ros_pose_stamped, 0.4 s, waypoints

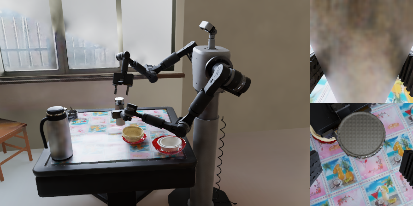R 609 -100 276, 17 47 -87, 94 -35 0, 80. L 621 -51 155, 17 -96 -21, -98 -18 1, 66. Camera 567 1775 878, -10 -93 -34, -99 11 0
right_pose: {position: {x: 0.6093, y: -0.1001, z: 0.2759}, orientation: {x: -0.793, y: -0.552, z: -0.210, w: 0.149}}
right_gripper: {position: 0.0800}
left_pose: {position: {x: 0.6210, y: -0.0513, z: 0.1551}, orientation: {x: 0.599, y: -0.495, z: 0.481, w: 0.407}}
left_gripper: {position: 0.0659}

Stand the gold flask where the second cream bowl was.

right_pose: {position: {x: 0.6092, y: -0.1000, z: 0.2757}, orientation: {x: -0.794, y: -0.552, z: -0.210, w: 0.149}}
right_gripper: {position: 0.0799}
left_pose: {position: {x: 0.6175, y: -0.0652, z: 0.1766}, orientation: {x: 0.599, y: -0.499, z: 0.479, w: 0.404}}
left_gripper: {position: 0.0548}
